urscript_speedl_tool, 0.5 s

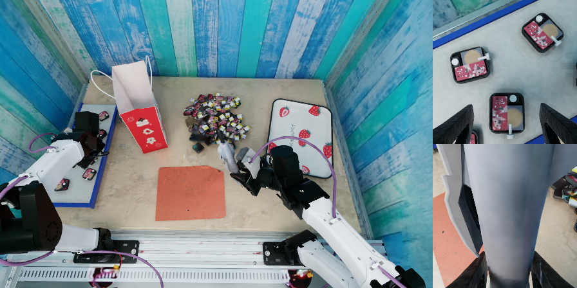R 74 687 270, -73 55 39, 51 7 86, 32. L -456 753 359, -52 82 24, 44 1 90, 55. Camera 839, 1 88 47, 100 -2 0

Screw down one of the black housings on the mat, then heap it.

speedl(in_tool([0.029, -0.007, -0.006, -0.01, 0.41, 0.21]), a=5) # right
rq_move(255) # right
speedl(in_tool([-0.025, 0.009, 0.044, 0.01, -0.01, 0.01]), a=5) # left
rq_move(104) # left
